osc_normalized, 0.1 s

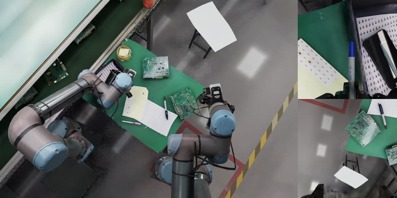R 379 -376 423, 49 -1 -87, 2 100 0, 88. L 354 79 98, 9 10 -99, 62 77 13, 10. Camera 65 -165 1467, 20 7 -98, 34 -94 1

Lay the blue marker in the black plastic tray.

[0.000, 0.000, 0.000, 0.000, 0.000, 0.000, -1.00, 0.040, 0.112, -0.002, -0.047, 0.019, 0.194, 0.99]
